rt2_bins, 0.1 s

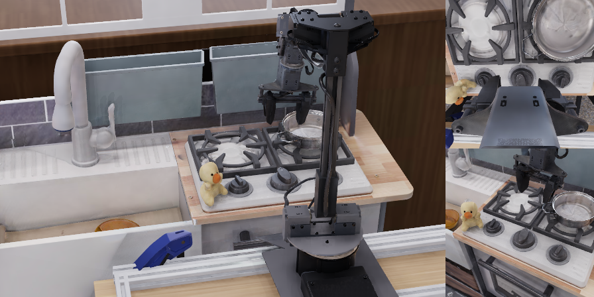R 287 -12 113, 1 9 -100, -3 -100 -9, 45. Camera -904 301 830, 83 -14 -54, -17 -99 0

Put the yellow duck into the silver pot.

0 123 137 129 128 128 135 25
